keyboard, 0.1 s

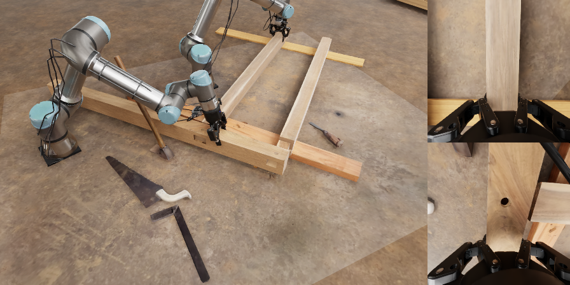R 39 915 939, 31 94 -15, 37 3 93, 73. L 451 937 1953, 2 100 3, -90 1 44, 64. Camera 1023, 0 71 71, 100 0 0

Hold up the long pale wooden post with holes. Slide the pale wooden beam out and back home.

R> x35 L> x34
